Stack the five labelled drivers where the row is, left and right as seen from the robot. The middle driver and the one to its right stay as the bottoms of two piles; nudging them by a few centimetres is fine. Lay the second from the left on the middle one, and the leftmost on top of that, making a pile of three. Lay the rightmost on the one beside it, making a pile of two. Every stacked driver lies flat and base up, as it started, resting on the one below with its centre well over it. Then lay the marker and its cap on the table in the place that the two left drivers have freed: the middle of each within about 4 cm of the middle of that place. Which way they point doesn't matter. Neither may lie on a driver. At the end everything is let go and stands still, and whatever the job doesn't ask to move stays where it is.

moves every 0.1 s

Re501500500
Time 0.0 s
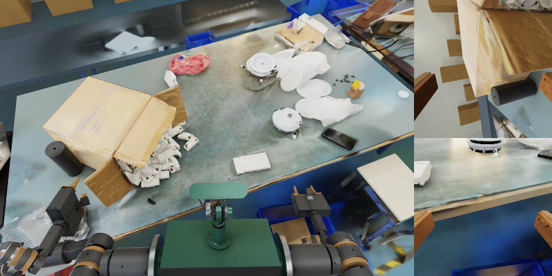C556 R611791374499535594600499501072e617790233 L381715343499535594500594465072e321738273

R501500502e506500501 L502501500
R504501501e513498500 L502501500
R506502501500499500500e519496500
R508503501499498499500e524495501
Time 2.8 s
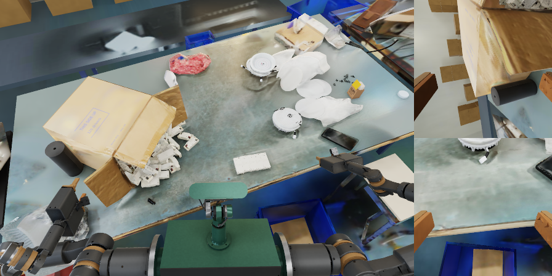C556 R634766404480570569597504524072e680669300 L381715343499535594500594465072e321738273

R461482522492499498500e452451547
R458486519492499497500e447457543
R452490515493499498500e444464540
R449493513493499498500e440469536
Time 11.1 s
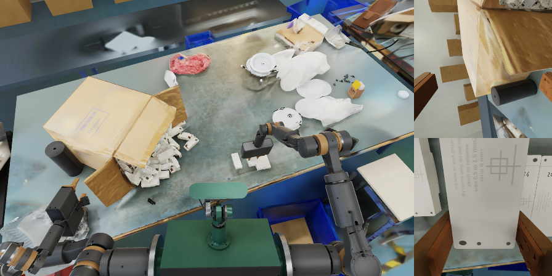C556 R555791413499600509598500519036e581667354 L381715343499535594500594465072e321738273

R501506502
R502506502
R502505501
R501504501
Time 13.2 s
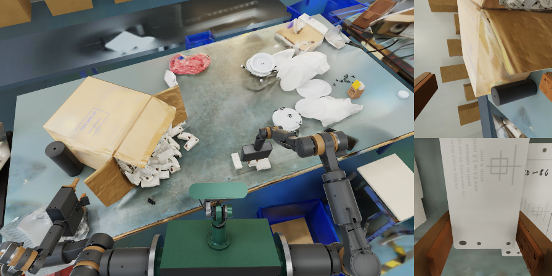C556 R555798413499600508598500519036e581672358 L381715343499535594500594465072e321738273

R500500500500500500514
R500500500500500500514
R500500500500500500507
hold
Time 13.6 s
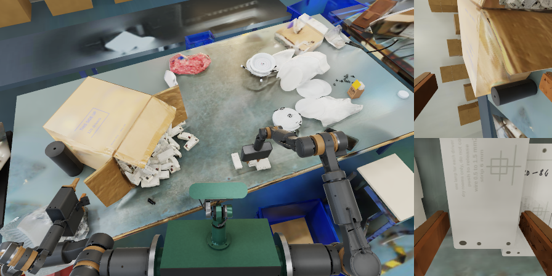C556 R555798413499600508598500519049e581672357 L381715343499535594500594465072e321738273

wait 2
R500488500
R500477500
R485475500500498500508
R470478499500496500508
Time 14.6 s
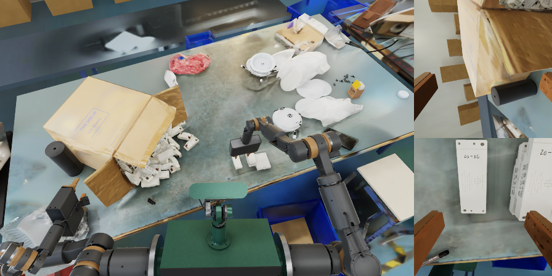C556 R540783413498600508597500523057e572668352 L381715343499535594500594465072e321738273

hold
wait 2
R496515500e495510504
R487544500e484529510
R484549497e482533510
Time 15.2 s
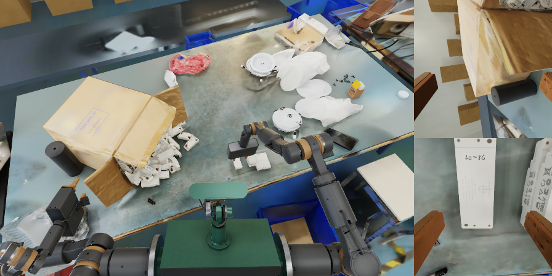C556 R537794413498600508597500522057e569673353 L381715343499535594500594465072e321738273

R492525497e491516504
R498505499
R501500500
hold
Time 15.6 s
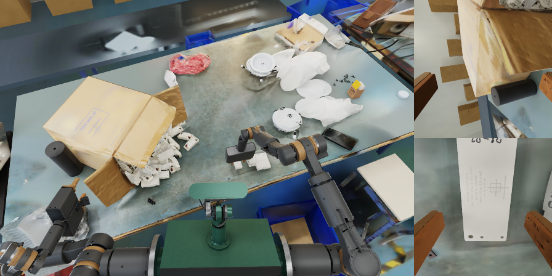C556 R535799412498600508597500522057e567678355 L381715343499535594500594465072e321738273

hold
R500502500
R500504500
R500505501
R501504501
R501502500
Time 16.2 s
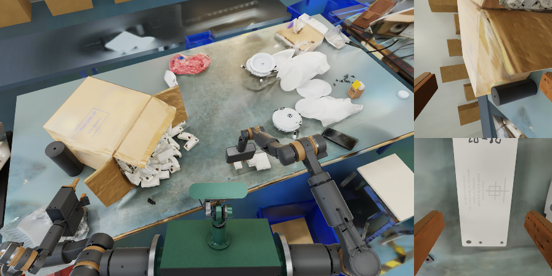C556 R536800412498600508597500522057e567679355 L381715343499535594500594465072e321738273

R500503500500500500494
R500504500500500500494
R501503499
R500503500
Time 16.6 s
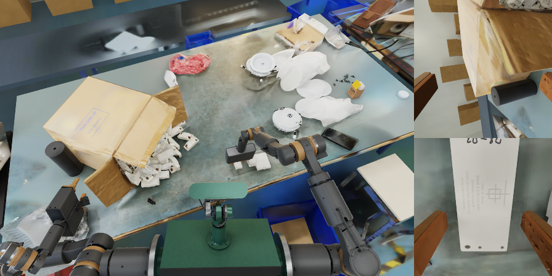C556 R536801412498600508597500522052e567679355 L381715343499535594500594465072e321738273

R500503500
R500504499500500500493
R500503500500500500493
R501503500
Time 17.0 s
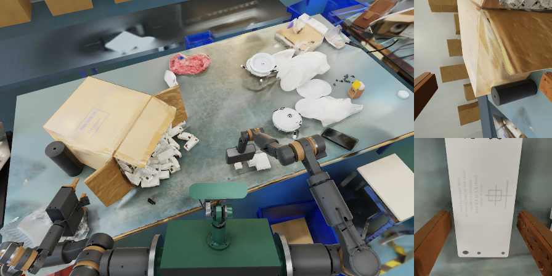C556 R536802412498600508597500522046e567680356 L381715343499535594500594465072e321738273

R500504499
R500504499
R501502500500500500484
R500500500500500500484
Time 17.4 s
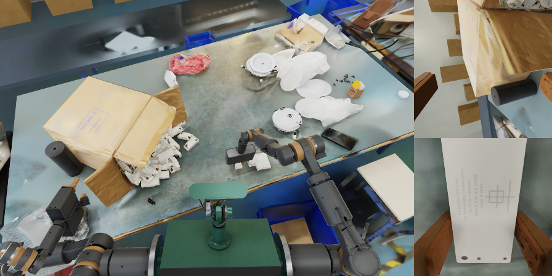C556 R536804412498600508597500522037e567681356 L381715343499535594500594465072e321738273

R500500500500500500492
R501500500500500500494
R500500500500500500494
R500500500500500500493
hold
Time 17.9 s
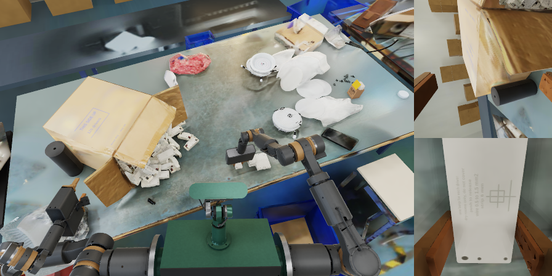C556 R536804412498600508597500522036e567681356 L381715343499535594500594465072e321738273

R500500500500500500504
hold
R500500500500500500490
R504488501
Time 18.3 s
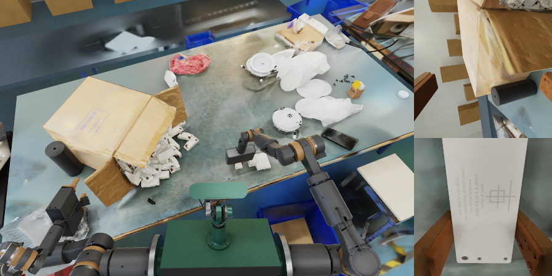C556 R536803412498600508597500522036e568680356 L381715343499535594500594465072e321738273

R507477502500500500504
R517469505
R526464506500501500490
R534467508
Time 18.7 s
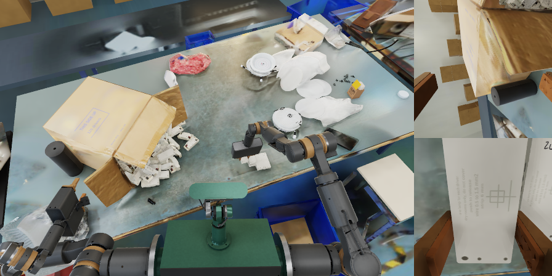C556 R545790415498600508598500522036e573671354 L381715343499535594500594465072e321738273

R540472511501502500504
R525488507
R508501502500501500490
R502505500
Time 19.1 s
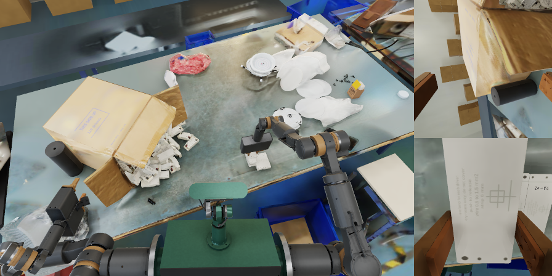C556 R554785417499600509598499520036e579667354 L381715343499535594500594465072e321738273

R502505501500501500504
R502505500
R501503500500500500490
R500503500
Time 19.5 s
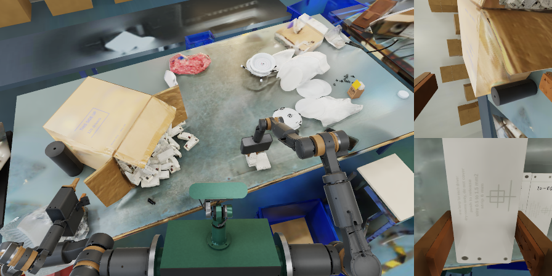C556 R554787417499600509598500520036e579668354 L381715343499535594500594465072e321738273

R501504500500500500504
R501504500
R500503500500500500490
R500503500
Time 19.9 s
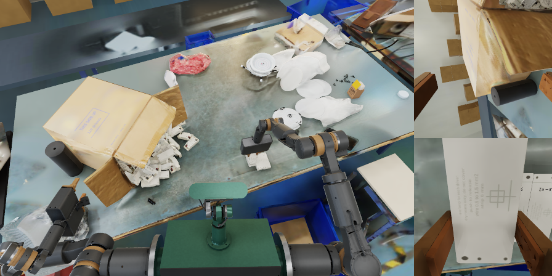C556 R554788417499600509598500520036e579669355 L381715343499535594500594465072e321738273

R501503500500500500504
R501504500
R500504500500500500490
R500503500
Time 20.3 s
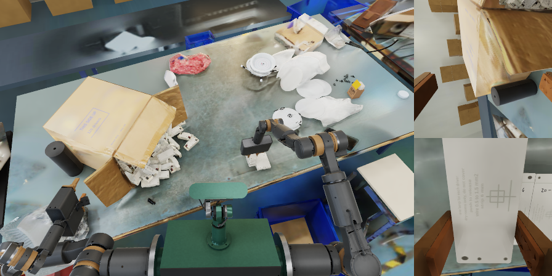C556 R554790417499600509598500519036e579670355 L381715343499535594500594465072e321738273

R500503500500500500504
R500504500
R500504500500500500490
R500502500
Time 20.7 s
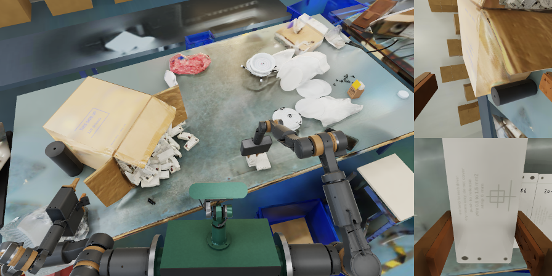C556 R554791417499600509598500519036e579670356 L381715343499535594500594465072e321738273

R500501499500500500504
hold
R500500500500500500490
hold
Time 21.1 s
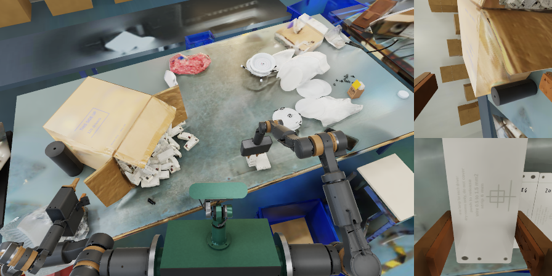C556 R554791417499600509598500519036e579670356 L381715343499535594500594465072e321738273

R500500500500500500504
R500500500500500500514
R500500500500500500513
R500500500500500500507
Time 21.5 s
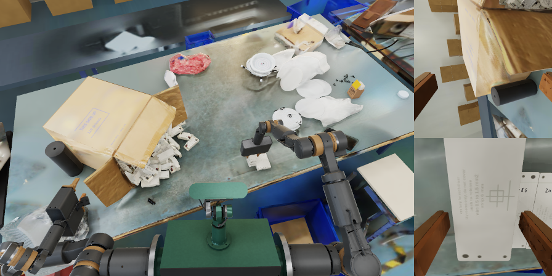C556 R554791417499600509598500519049e579670355 L381715343499535594500594465072e321738273

hold
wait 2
R502489491
R504477481
R514477482500500500513
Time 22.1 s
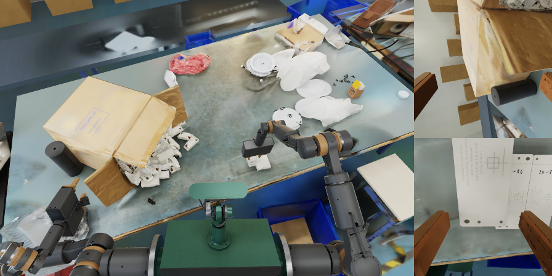C556 R556786412499600508598500519053e580664352 L381715343499535594500594465072e321738273

R523479487500500500513
R514490492500501500505
R503497499
hold
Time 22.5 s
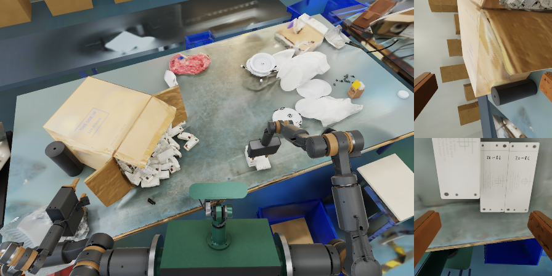C556 R561782410499600509598499519062e584659350 L381715343499535594500594465072e321738273

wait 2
R509511497e506503504
R529533488e519508511
R541548478e527512515
R533538478e521510512
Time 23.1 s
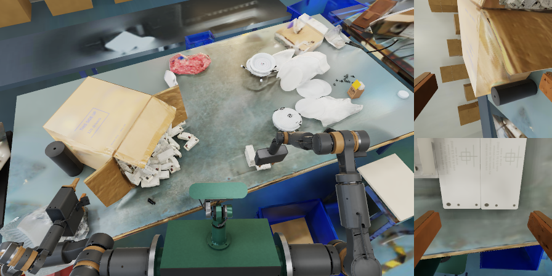C556 R573796404499600509598499519062e590662353 L381715343499535594500594465072e321738273

R514516488e509504505
R503503497
hold
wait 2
R500503501
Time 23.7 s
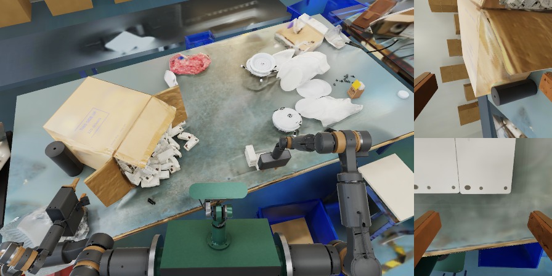C556 R576799402499600508598499519062e592663355 L381715343499535594500594465072e321738273

R501507501500499500500
R501508501
R500505500
R499504501
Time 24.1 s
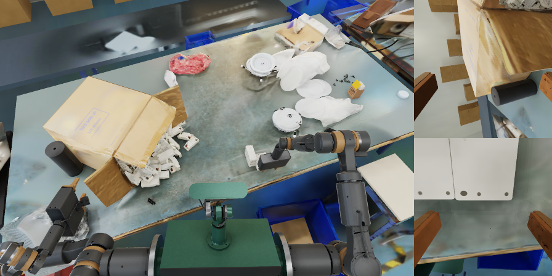C556 R576801402499600508598499519062e593665356 L381715343499535594500594465072e321738273

R500506502
R500506501
R500504500
R500503502
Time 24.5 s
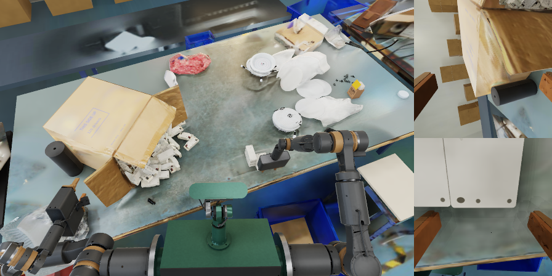C556 R576803403499600508598499519062e593667357 L381715343499535594500594465072e321738273

R499503503
R499503503
R500502502
R500501502
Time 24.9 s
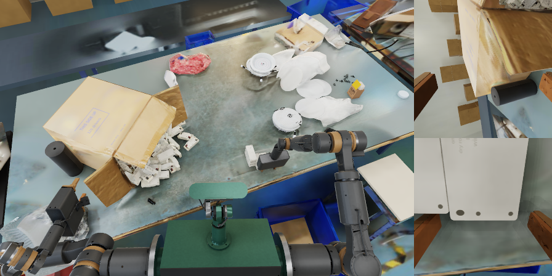C556 R575804404499600509598499519062e592668358 L381715343499535594500594465072e321738273

R499501503
R499500503
R499500503
R499500504
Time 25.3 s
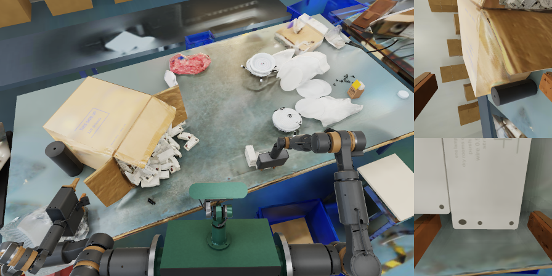C556 R575804406499600509598500520062e592668358 L381715343499535594500594465072e321738273

R500500504
R500500503
R499500503
R499500503
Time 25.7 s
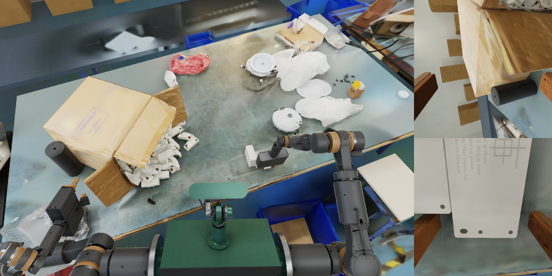C556 R575804407499600509598500520062e592669358 L381715343499535594500594465072e321738273

hold
R500500501500500500467
R500500500500500500467
R500500500500500500476
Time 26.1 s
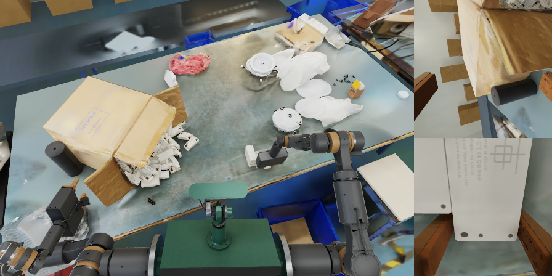C556 R574804408499600509598500520039e592669358 L381715343499535594500594465072e321738273

R500500500500500500488
R500500500500500500493
R500500500500500500493
R500500500500500500493
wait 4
R501494500
R501487500
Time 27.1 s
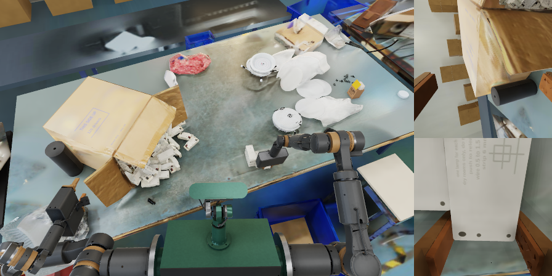C556 R574804407499600508598500520036e592669358 L381715343499535594500594465072e321738273

R500482500
R499479501
R485479504
R472479507500499500490
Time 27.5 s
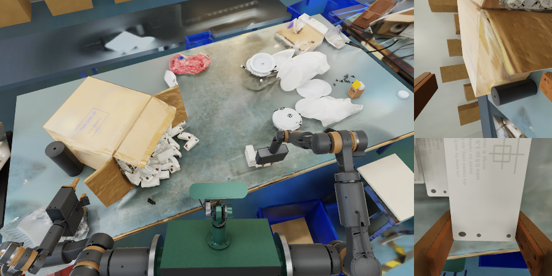C556 R571794408499600507598500520036e590664355 L381715343499535594500594465072e321738273

R480491505
R494502503
R498504501
R498504501
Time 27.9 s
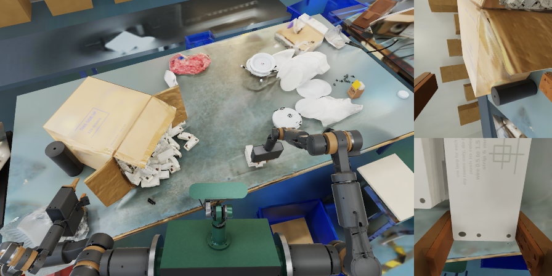C556 R567793409498600508598500521036e587664354 L381715343499535594500594465072e321738273

R498504501
R498502500
R499502500
R500503500
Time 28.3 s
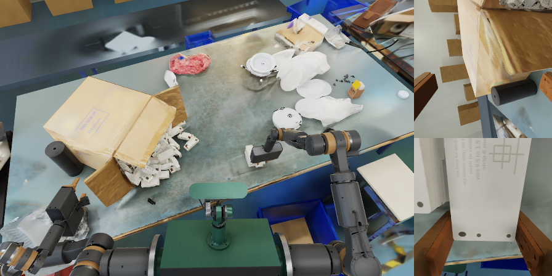C556 R566795409499600508598500521036e586665355 L381715343499535594500594465072e321738273

R500503500
R499503500
R499503500
R500503500
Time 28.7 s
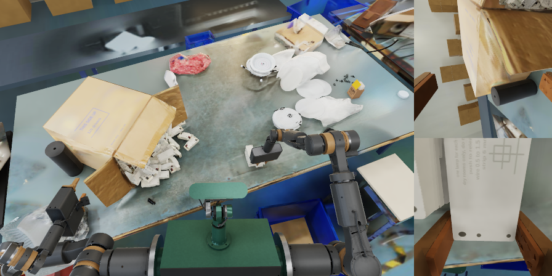C556 R566796409499600508598500521036e586666355 L381715343499535594500594465072e321738273

R500502500
R499502500
R500503500
R500504500
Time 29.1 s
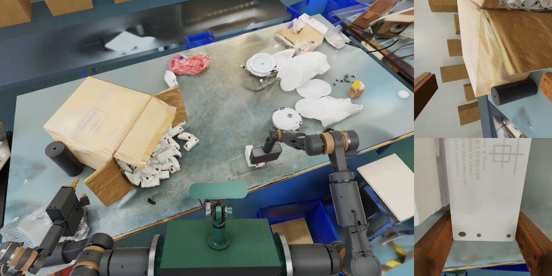C556 R566797409499600508598500521036e586667356 L381715343499535594500594465072e321738273

R500504500
R500502500
hold
hold
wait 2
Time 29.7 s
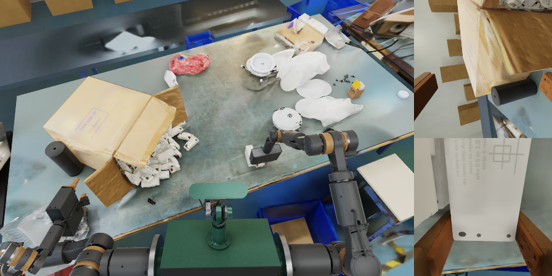C556 R566798409499600508598500521036e586667356 L381715343499535594500594465072e321738273

R500500500500499500514
R500500500500499500512
R500500500500500500506
hold
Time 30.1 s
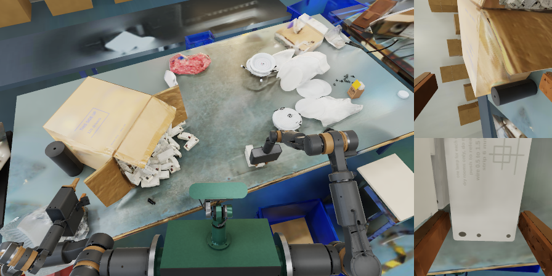C556 R566798409499600508598500521048e586667355 L381715343499535594500594465072e321738273

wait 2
R502493492
R503486483
R495476483500500500485
R486467485500500500485
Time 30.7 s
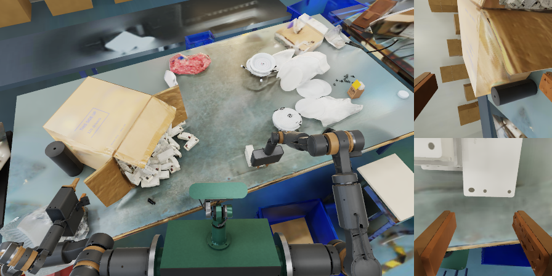C556 R565791403499600508598500521038e586661351 L381715343499535594500594465072e321738273

R491480492501500500493
R498495500
hold
hold
